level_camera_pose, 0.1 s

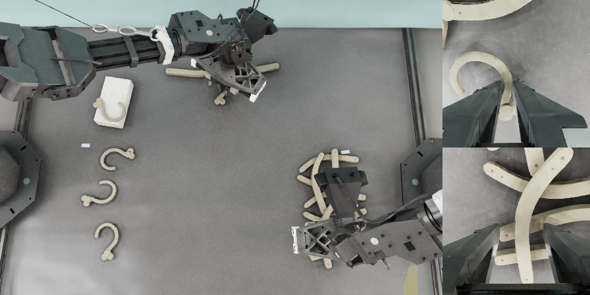R 197 789 52, -5 99 12, 100 4 7, 35. L 8 794 366, -4 100 -1, 84 2 -54, 7. Camera 818, 0 96 28, 100 0 0
R549697263495599512600504507035 L502698341496600499584502446007

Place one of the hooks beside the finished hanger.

R549697263495599512600504507034 L504698342499600499584501445000
